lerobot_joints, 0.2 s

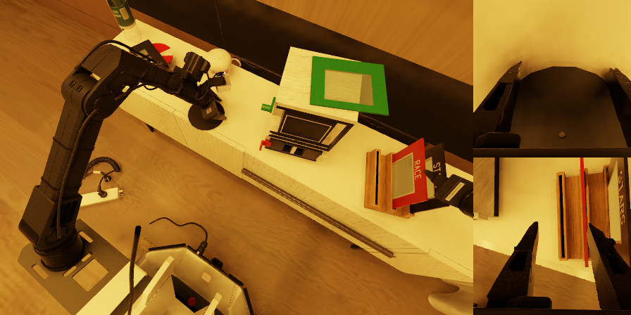R joints -9 101 -100 23 28 -5, 524 -316 477, 61 33 -72, 25 -94 -23, 40. L joints -2 118 -90 4 -19 34, 524 254 285, 45 -37 -81, -65 -76 -1, 72. Camera 183 -33 919, 32 21 -92, 54 -84 0
{"right_j1.pos": -9.5, "right_j2.pos": 100.7, "right_j3.pos": -100.3, "right_j4.pos": 22.7, "right_j5.pos": 28.5, "right_j6.pos": -4.9, "right_grip.pos": 39, "left_j1.pos": -2.3, "left_j2.pos": 118.4, "left_j3.pos": -90.5, "left_j4.pos": 4.5, "left_j5.pos": -19.4, "left_j6.pos": 34.5, "left_grip.pos": 71}

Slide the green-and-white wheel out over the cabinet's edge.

{"right_j1.pos": -9.8, "right_j2.pos": 100.7, "right_j3.pos": -97.9, "right_j4.pos": 19.2, "right_j5.pos": 33.2, "right_j6.pos": 2.7, "right_grip.pos": 40, "left_j1.pos": 0.5, "left_j2.pos": 117.5, "left_j3.pos": -85.0, "left_j4.pos": 2.3, "left_j5.pos": -20.1, "left_j6.pos": 35.2, "left_grip.pos": 71}
